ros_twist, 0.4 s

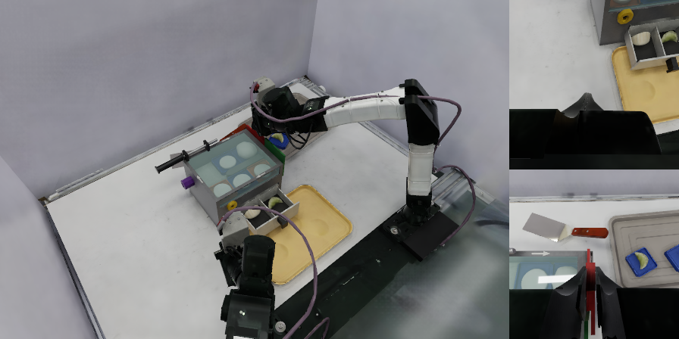R 468 -64 204, 90 -1 -43, -2 -100 -1, 12. L 166 241 166, 85 -18 -49, -20 -98 0, 0. Camera -154 415 903, 52 -39 -76, -61 -80 0

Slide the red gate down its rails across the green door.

right_twist: {linear: {x: -0.001, y: -0.002, z: 0.007}, angular: {x: -0.01, y: 0.00, z: 0.00}}
right_gripper: {position: 0.040}
left_twist: {linear: {x: 0.000, y: 0.000, z: 0.000}, angular: {x: 0.00, y: 0.00, z: 0.00}}
left_gripper: {position: 0.000}
